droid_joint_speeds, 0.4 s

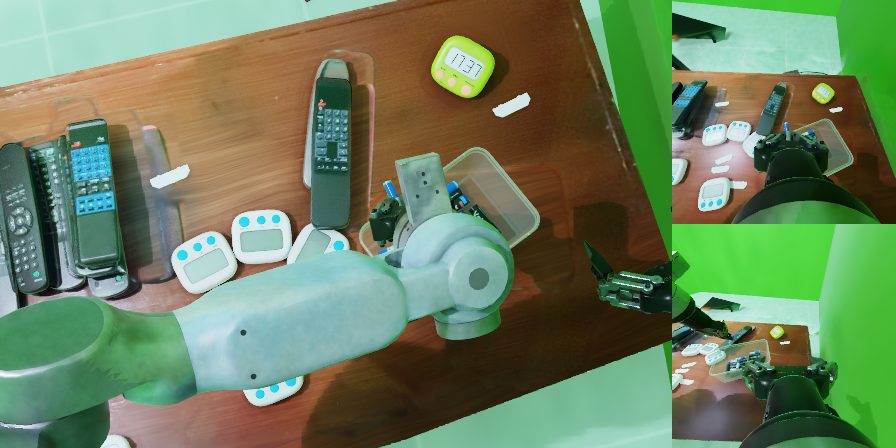R joints -88 70 48 107 11 -24 -28, 423 -325 168, 79 23 -56, 28 -96 -1, 103. L joints 8 -85 60 -78 -113 -1 -78, 493 -81 112, 48 7 -88, 15 -99 0, 10. Camera 175 22 1219, 26 -3 -97, -10 -99 0

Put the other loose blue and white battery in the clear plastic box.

[0.00, 0.00, 0.00, 0.00, 0.00, 0.00, 0.00, 0.00, 0.06, -0.11, 0.12, 0.07, 0.10, 0.02, 0.11, 1.00]
